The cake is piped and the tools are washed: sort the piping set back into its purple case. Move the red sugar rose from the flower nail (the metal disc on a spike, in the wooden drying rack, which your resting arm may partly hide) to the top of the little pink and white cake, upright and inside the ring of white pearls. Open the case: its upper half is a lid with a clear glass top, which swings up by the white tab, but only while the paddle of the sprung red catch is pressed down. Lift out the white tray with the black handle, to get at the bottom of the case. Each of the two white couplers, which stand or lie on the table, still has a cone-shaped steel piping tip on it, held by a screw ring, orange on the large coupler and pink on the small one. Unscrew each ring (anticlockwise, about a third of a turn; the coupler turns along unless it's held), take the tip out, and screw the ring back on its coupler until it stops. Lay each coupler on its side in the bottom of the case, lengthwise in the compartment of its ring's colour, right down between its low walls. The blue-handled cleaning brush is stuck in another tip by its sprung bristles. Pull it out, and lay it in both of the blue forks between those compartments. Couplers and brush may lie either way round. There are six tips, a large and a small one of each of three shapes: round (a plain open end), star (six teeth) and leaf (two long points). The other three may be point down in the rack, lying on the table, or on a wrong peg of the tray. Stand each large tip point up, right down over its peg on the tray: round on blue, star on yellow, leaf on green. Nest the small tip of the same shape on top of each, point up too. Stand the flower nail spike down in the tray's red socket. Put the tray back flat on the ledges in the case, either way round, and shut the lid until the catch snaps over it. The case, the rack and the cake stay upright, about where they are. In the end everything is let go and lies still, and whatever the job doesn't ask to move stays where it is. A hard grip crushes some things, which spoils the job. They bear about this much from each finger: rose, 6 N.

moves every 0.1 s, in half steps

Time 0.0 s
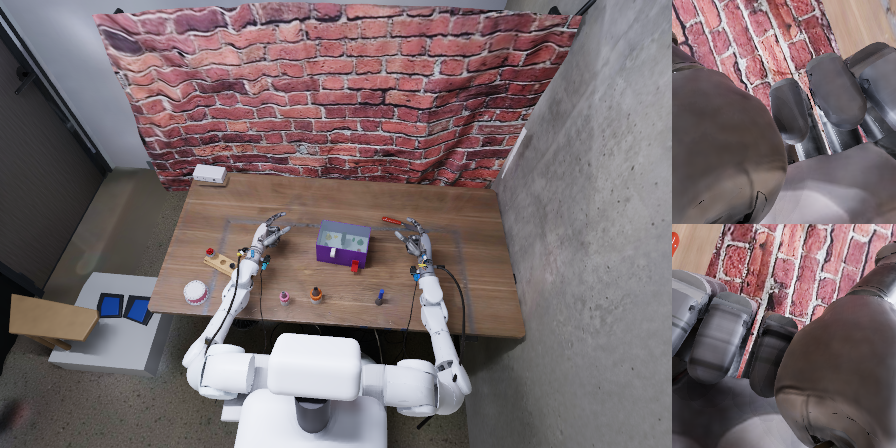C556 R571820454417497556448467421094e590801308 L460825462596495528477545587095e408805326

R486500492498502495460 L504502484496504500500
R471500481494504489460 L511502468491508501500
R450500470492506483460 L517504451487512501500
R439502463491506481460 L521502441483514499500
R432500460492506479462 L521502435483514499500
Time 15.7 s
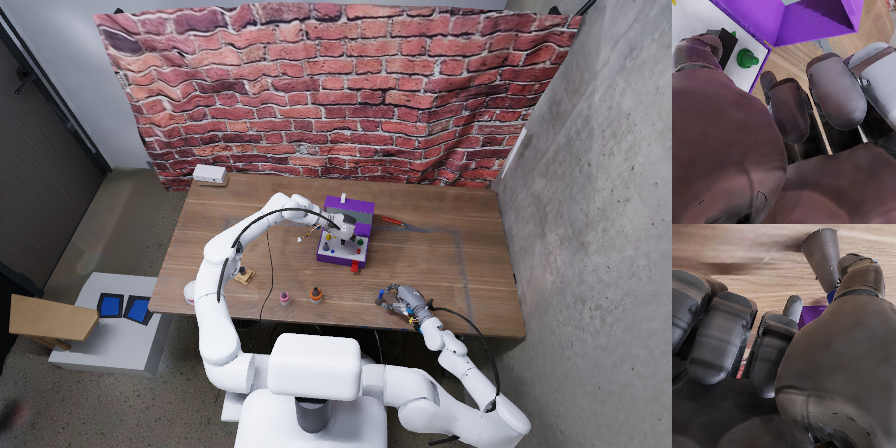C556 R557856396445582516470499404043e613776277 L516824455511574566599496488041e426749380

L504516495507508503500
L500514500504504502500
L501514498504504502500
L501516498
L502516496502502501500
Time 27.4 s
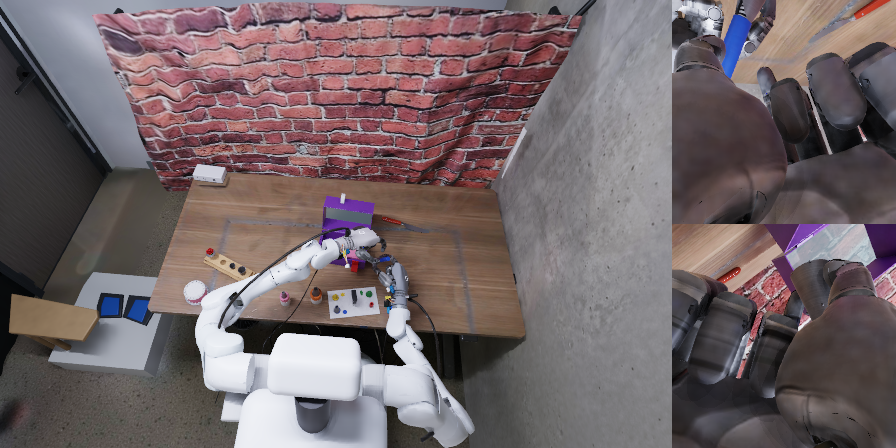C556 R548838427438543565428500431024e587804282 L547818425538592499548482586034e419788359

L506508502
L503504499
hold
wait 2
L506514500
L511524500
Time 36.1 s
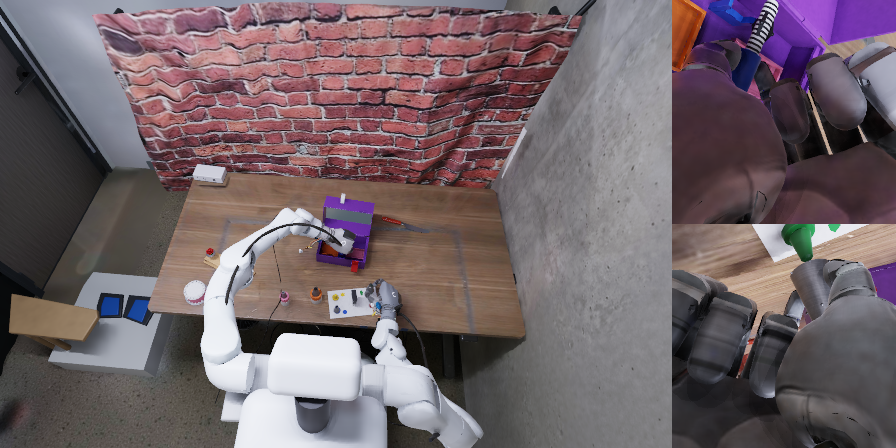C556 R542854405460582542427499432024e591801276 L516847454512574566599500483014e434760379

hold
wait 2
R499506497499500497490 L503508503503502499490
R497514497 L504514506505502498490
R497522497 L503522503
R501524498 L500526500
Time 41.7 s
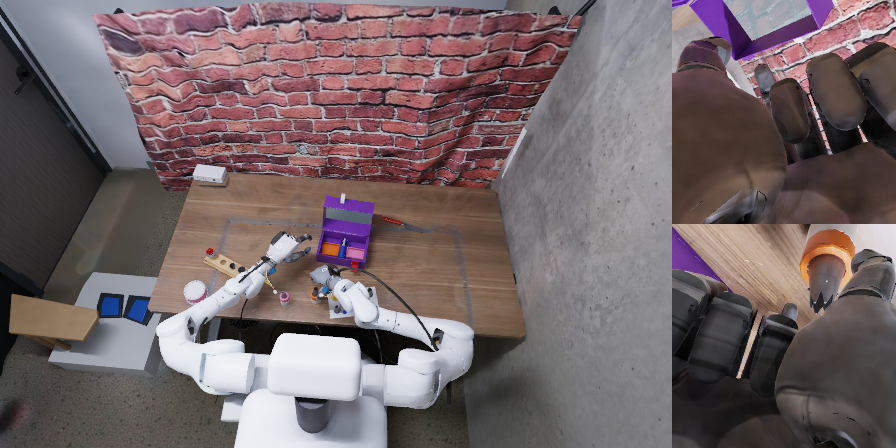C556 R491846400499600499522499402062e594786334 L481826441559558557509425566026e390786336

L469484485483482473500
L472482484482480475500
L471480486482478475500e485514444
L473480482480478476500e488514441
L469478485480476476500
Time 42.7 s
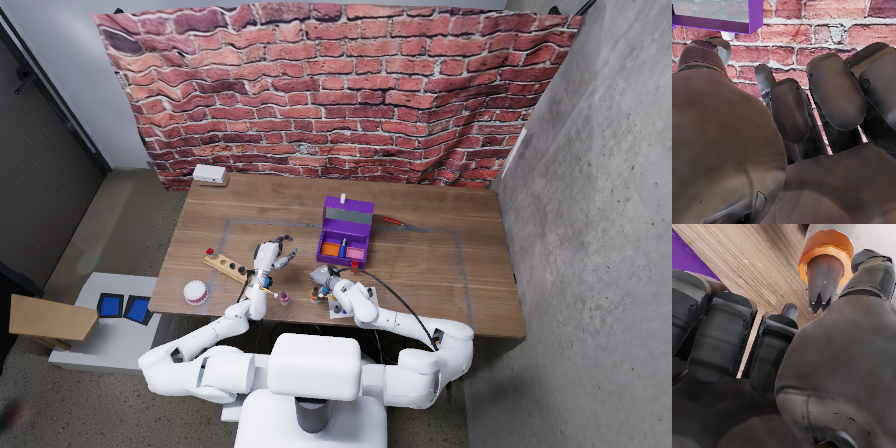C556 R491846400499600499522499402062e594786334 L467818434558554561457458580026e384788315

L487488495495492491500
L488488497496494494500
L488490497494492493500
L488488497493490491500e509514473
L488488497493490491500e511518470
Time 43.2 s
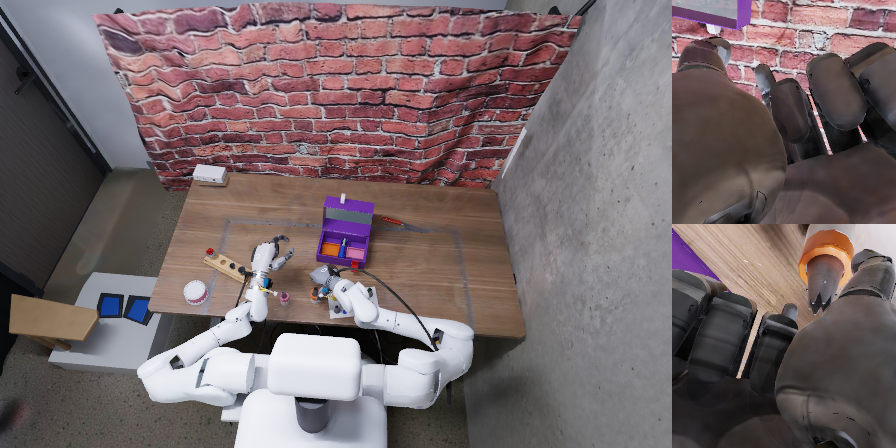C556 R491846400499600499522499402062e594786334 L464816433558554561448466579026e385790310

L484490496493490491500
L488490497496494494500
L496494500
L499496502e506508492
Le508508492
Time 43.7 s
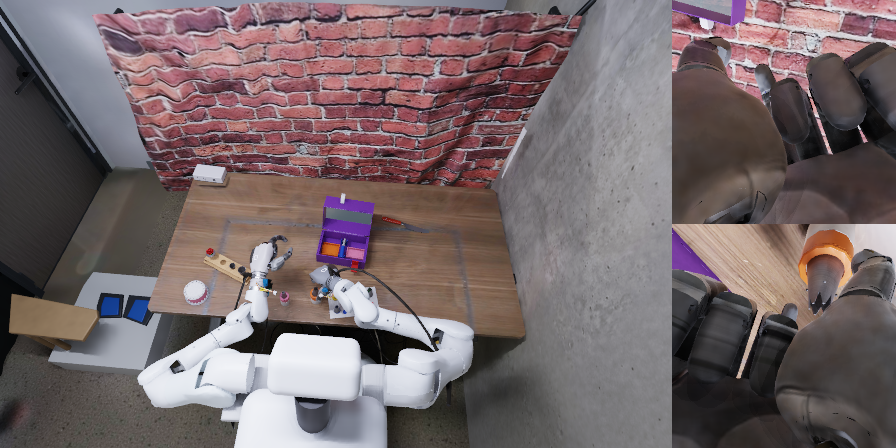C556 R491846400499600499522499402062e594786334 L463815433558553562445470578026e386792307

hold
L497500503
hold
hold
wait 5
R498514499
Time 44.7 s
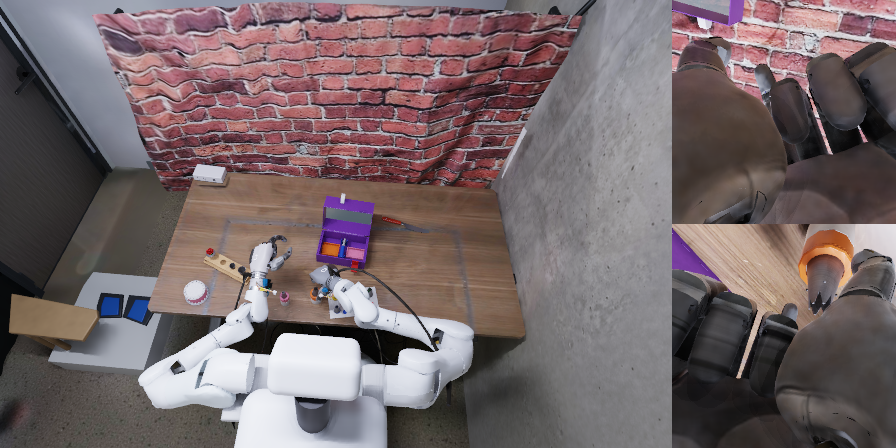C556 R491846400499600499522499402062e594786334 L462815433557553562444470577026e386792306

R497524497
R498526495
R499522497
R500518500
R503518499
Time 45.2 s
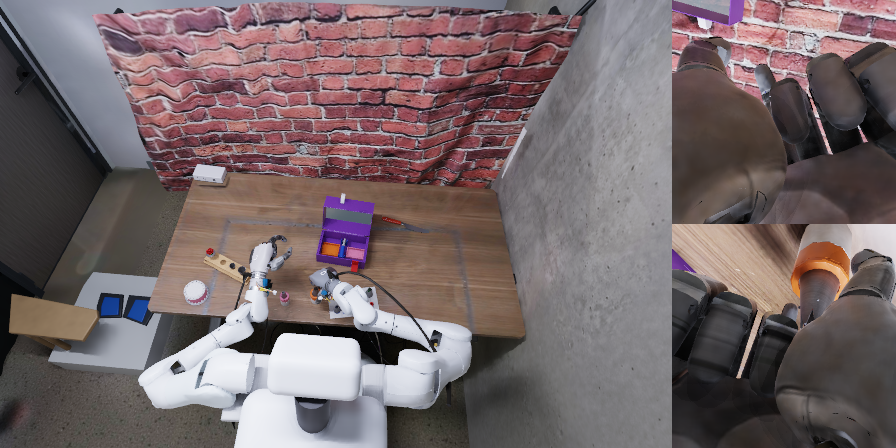C556 R491851400499600499522499402062e593788333 L462815433558553562444470577026e386792306

R501518498
R500516500
R500516500
R500512500
R501506498
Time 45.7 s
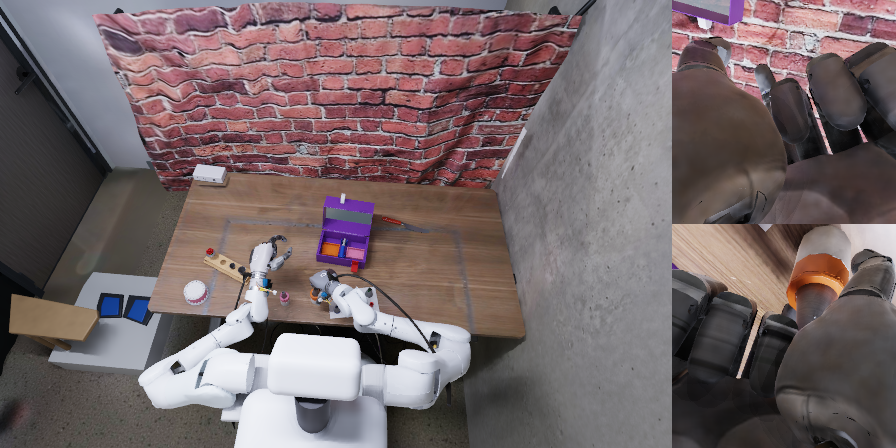C556 R490855400499600499522499402062e593789332 L462815433558553562444470577026e386792306

hold
hold
hold
R502500501503500499460
R502500501501500498460
R501500498500500500461
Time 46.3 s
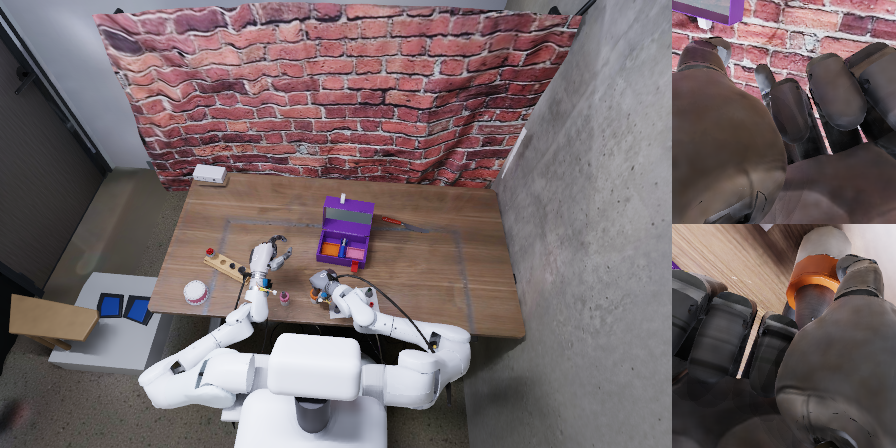C556 R491855400499600499522500402041e593789332 L462815433558553562444470577026e386792306

R501500498500500500462
R500500500500500500462
hold
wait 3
R500480500 L500500500500500500536
R500460500 L500500500500500500536
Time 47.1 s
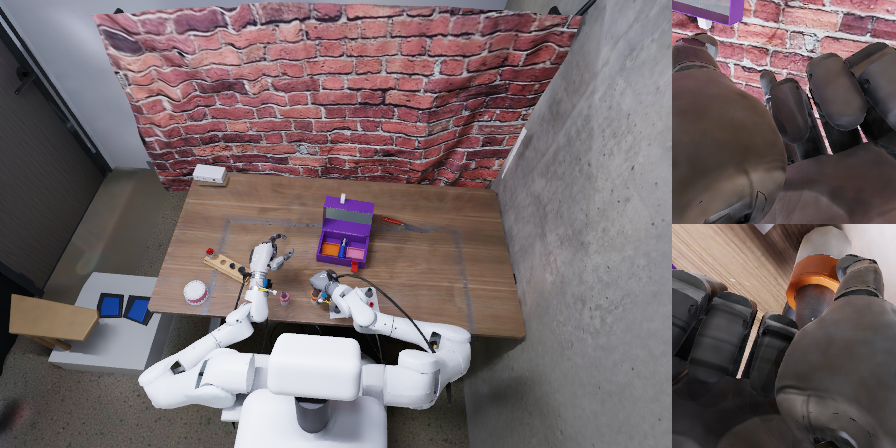C556 R491853399500600498522498402042e593789332 L462815433558553562444470577051e386792306

R506436511501504509490 L500500500500500500519
R512422523501510518490
R512444523503510514490 Le509510489
R512450518502510516490 L510498487e510512481
R519446517500512522490 L517500475
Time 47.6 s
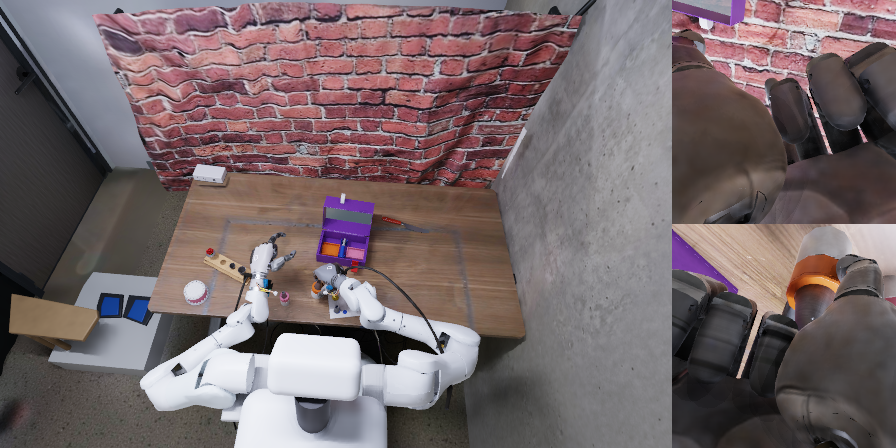C556 R493842401489599497516498401042e598786330 L463815432557553562444470577061e387793305

R529430530500518526490 L529500462498502499500
R527424533502518527490 L537502455498504499500
R521438526502514520490 L531502463
R522440525502514520490 L531502463498504499500
R525434524500516526490 L535500458498504499500e512512471
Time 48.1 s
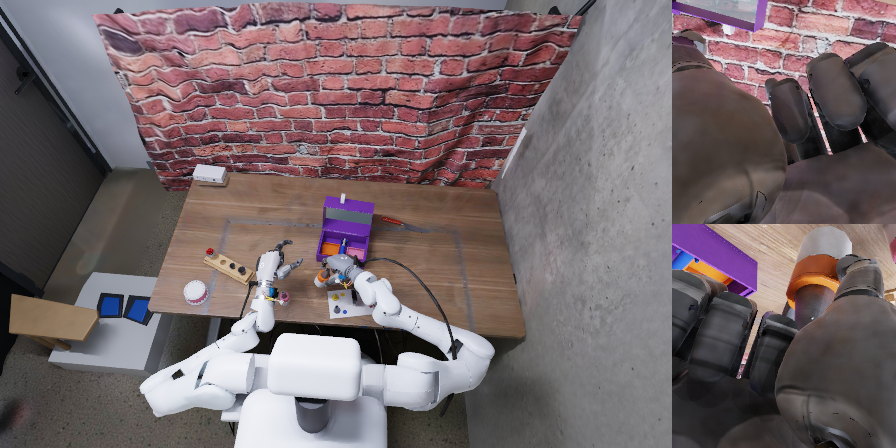C556 R498828405469595497504498400042e604783323 L469815424559554561446470579061e387794301

R524440525502516520490 L531502463497504497500e513514469
R520448524504512517490 L533504458497504497500
R516454518499510517490 L539498449498504499500
R515468515502508512490 L535500458
R508480512505504504490 L536502457497504497500
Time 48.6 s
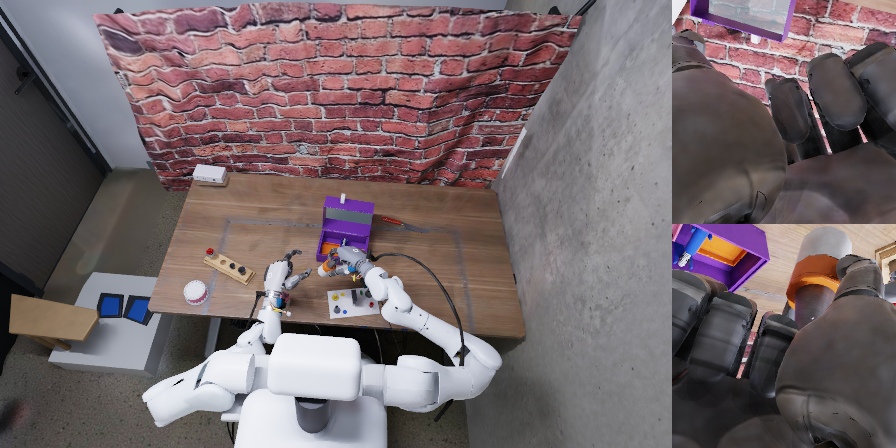C556 R503817410454589501493497400042e607782318 L479815413561554558448472581061e390796295

R501494503 L537500455
R499496502 L540502452498504499500e517512466
R499496502 L532502461496504498500e515510469
R499496502 L520504474
R501496503 L519506491
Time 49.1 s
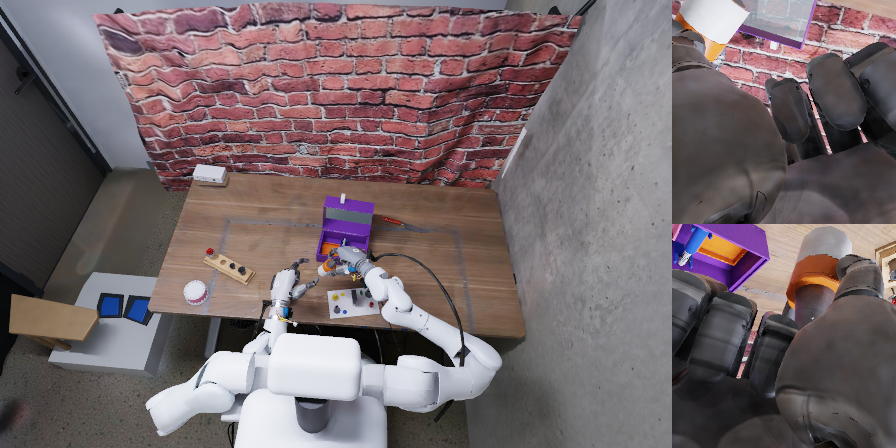C556 R503817410454589501493498400042e607782317 L485815405563554556450474582061e392798290

R502496501 L520510500
L520510504
L516508504
L516508504500502500500
L514508504
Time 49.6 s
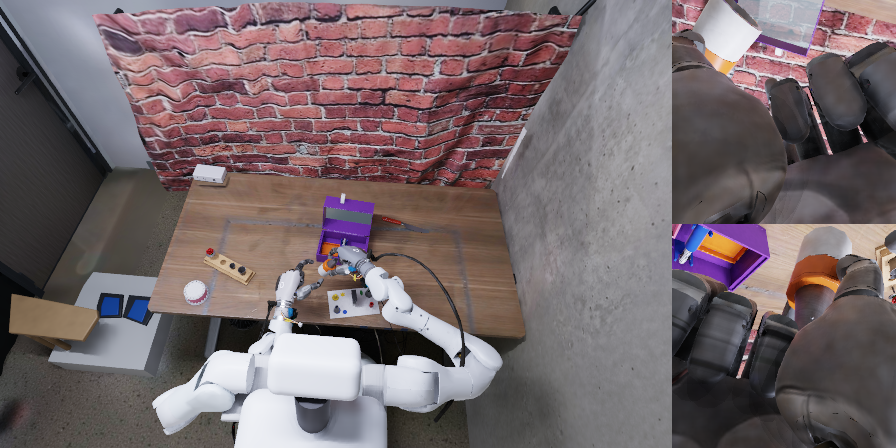C556 R503816410454589501493498400042e607782317 L489817405563554555450474583061e396801291

L514508504e518512494
L512506503e517512492
L506504500
hold
hold
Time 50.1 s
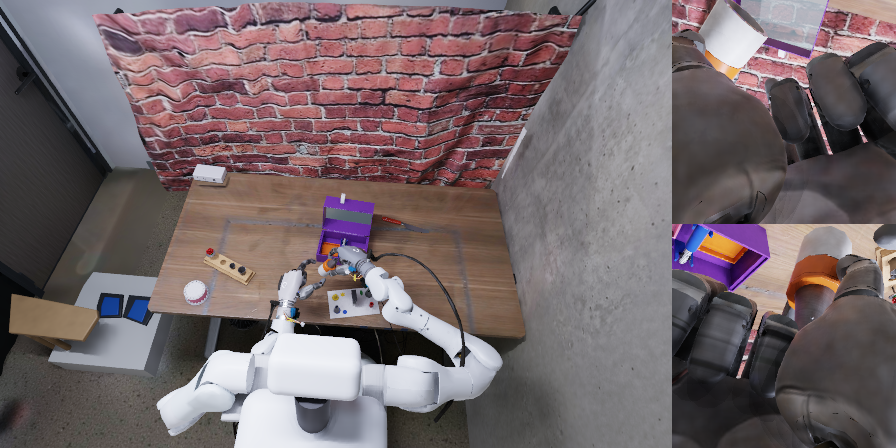C556 R503816410454589501493498400042e607782317 L491818406564554555450474583061e398803291

hold
L510510507499500502500
L516518513498500504500
L516516513
L514512513
L513510510499500502500
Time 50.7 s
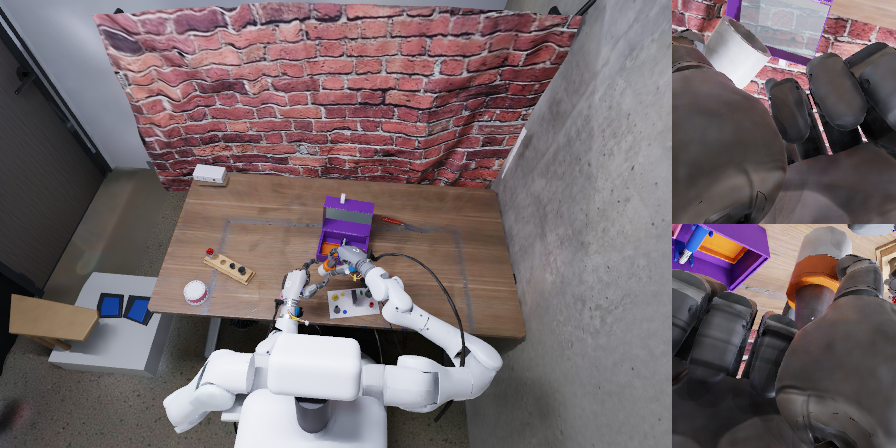C556 R503816410454589501493498400042e607782317 L494822408563556555451474583061e401805293

L513508510
L511506511
L511508511
L511506511
L509504508
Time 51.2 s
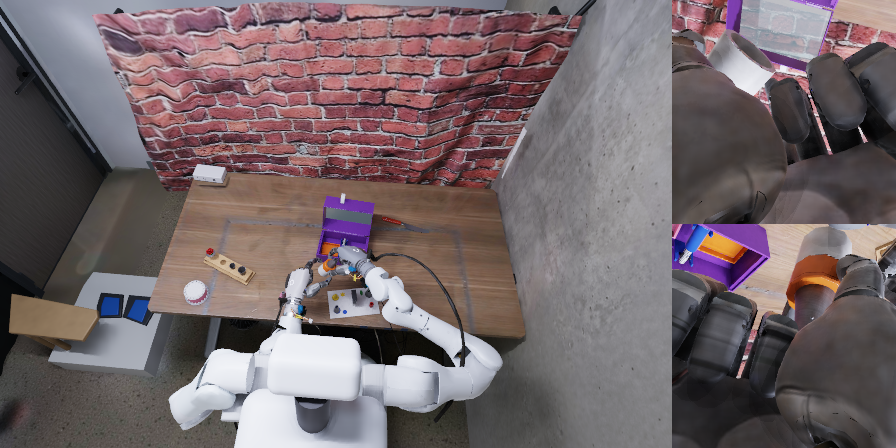C556 R503816410454589501493498400042e607782317 L496824410562556555451474583061e404807294

L505502504
hold
hold
hold
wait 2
L500498500500500500460
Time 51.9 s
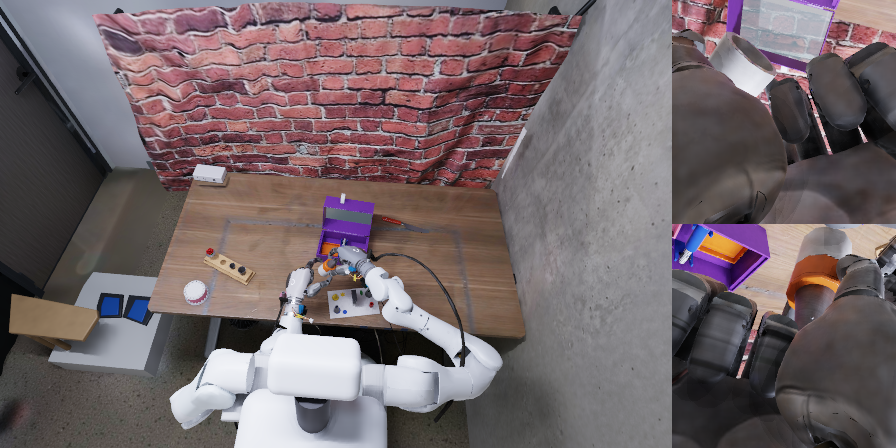C556 R503816410454589501493498400042e607782317 L497824410562556555451474583052e404807295

L500498500500500500460
L500498500500500500460
L500498500500500500460
L500500500500500500460
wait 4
R500500500504494495490 L502500501499508497490
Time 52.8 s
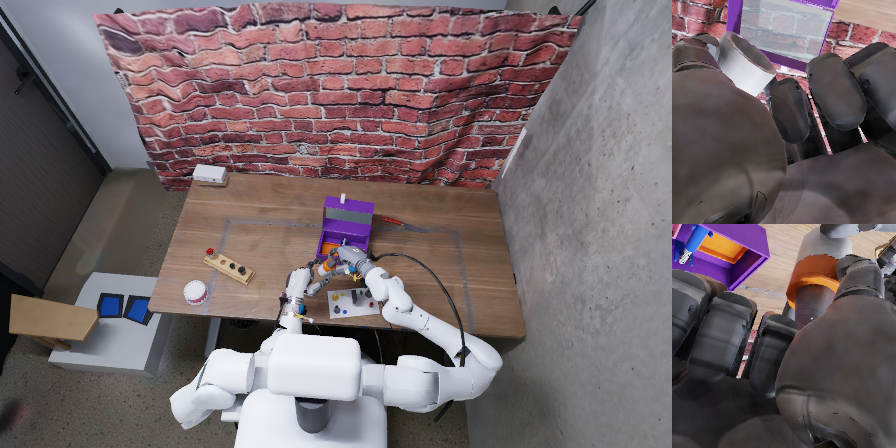C556 R503816410455589502494499400042e608782317 L497824410563556554451475584043e403807295

R500500500510486491490 L502500501497516492490
R499500502516476487490 L501500503496524490490
R501500503519472486490 L500500504494528489490
R501498503519470486490 L500500504493530491490
R501498503518470488490 L500500504492530492490
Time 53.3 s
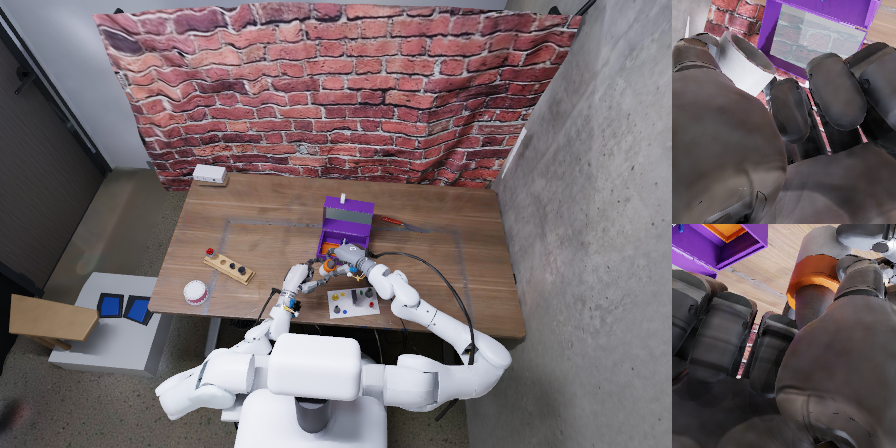C556 R504816410464593506517513402041e611776317 L498824411578552534469484594043e395801301

R500498504516468487490 L500500506494530493490
R500498504516468487490 L500500506494530493490
R500498504516468487490 L500500506494532493490
R501498503514468487490 L500500504496532494490
R500498504513468486490 L500500504497532492490
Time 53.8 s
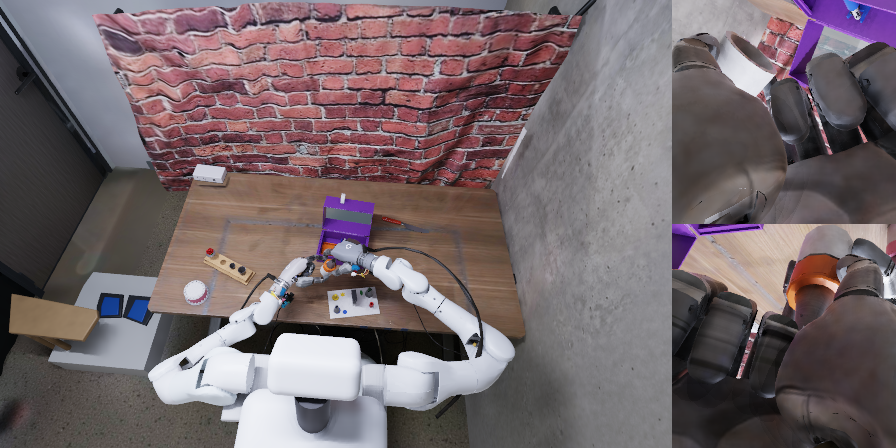C556 R504815411472596510546522414041e612771322 L498824411588547508496491600043e390796311

R500498504513468486490 L500502506497530492490
R500500504513468486490 L501504507496532494490
R502500505513468486490 L501502507496532494490
R501498507511468485490 L501502507499532493490
R501498507511466485490 L501502507499530493490
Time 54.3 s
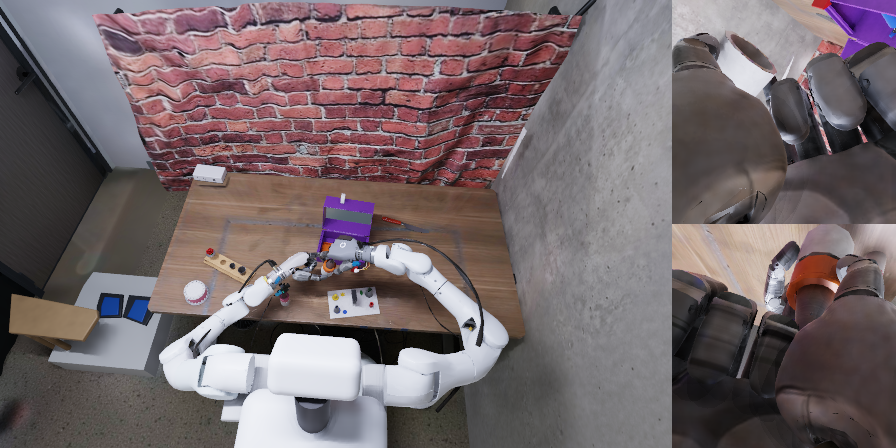C556 R504815411481597513571523434041e609769331 L499825411589541481524493597043e396797325

R501498507509466484490 L502504510499530493490
R501500507509468484490 L503504508499532493490
R501500507509468484490 L502504510500532496490
R501500507507468483490 L502504510502532496490
R503500508505482489490 L502502510501518498490
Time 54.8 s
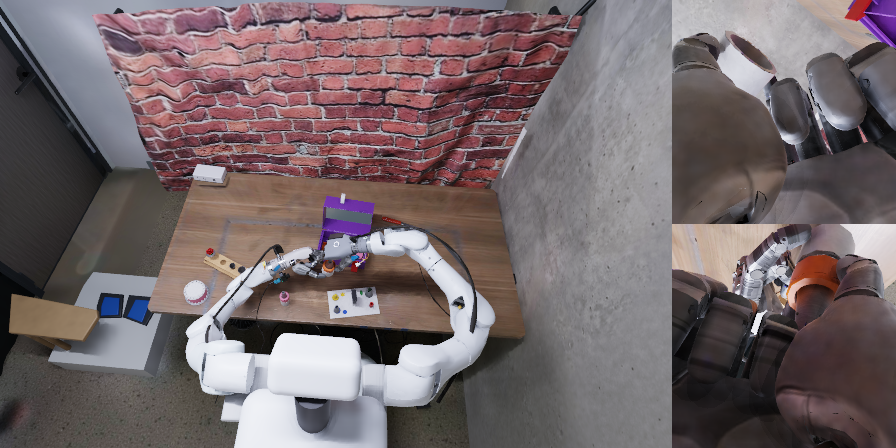C556 R503814412489598516589517459041e602765344 L499825412583535456549492587043e409798342

R503502508502496494490 L503504508
hold
hold
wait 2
R501494498 L498500499501498503490
R502486494 L498500499504498506490
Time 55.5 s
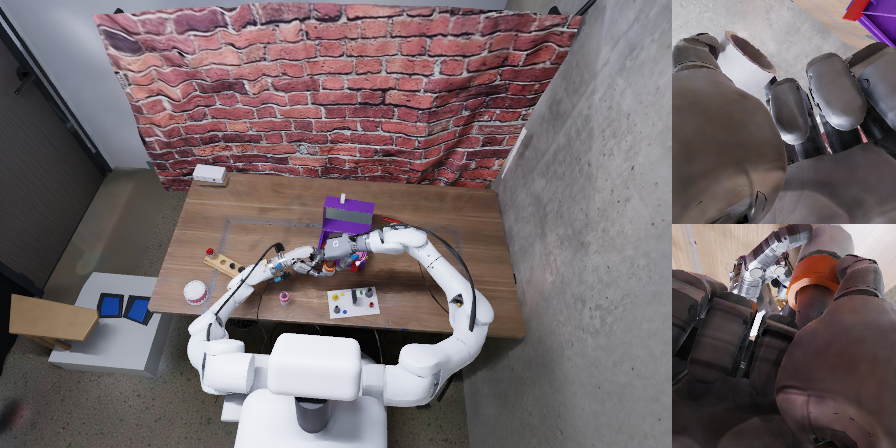C556 R504814412491598517590515459041e602764345 L500825413582537456550492586043e410797344

R502472494
R504464495
R504450495
R507444494
R510442498
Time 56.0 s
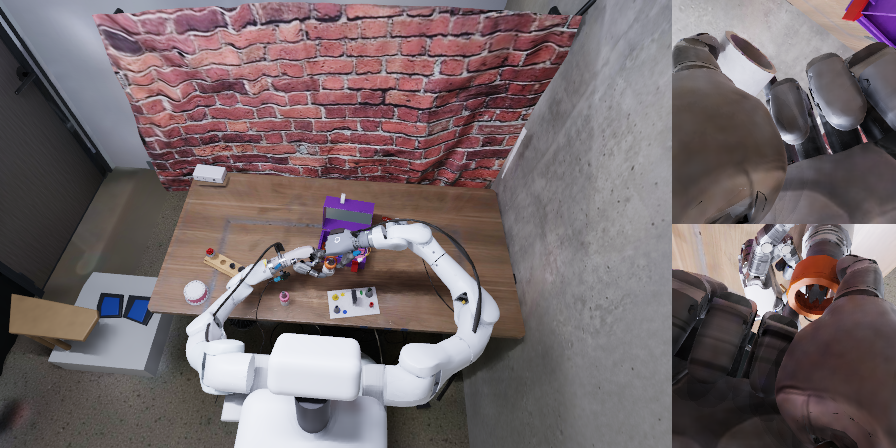C556 R505805410490598516590515459041e604760345 L500825413581538457550492586043e409797343

R513444499500504500490
R531452509500512500490
R548460516500518500490
R558470522497520501490
R558474522497522501490
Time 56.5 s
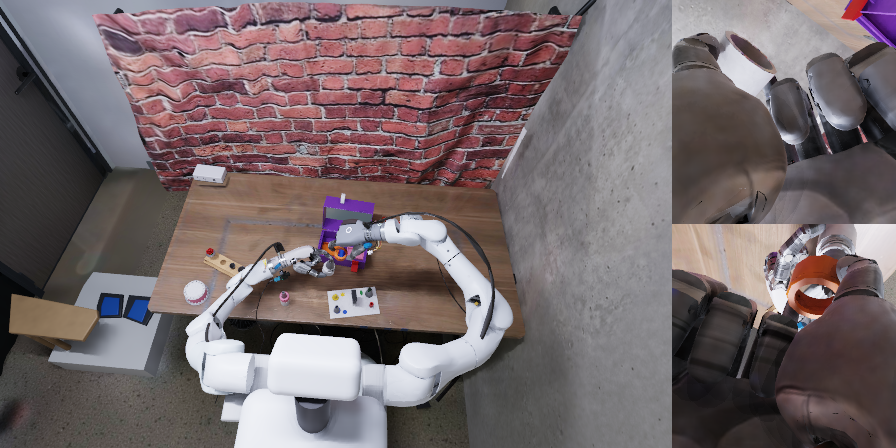C556 R513794412492598516585515450041e609754340 L500825413582539457550492586043e409797343

R560482523496522498490
R560488521496522498490
R560494523497522501490
R562498524497522501490
R555514519496524500490
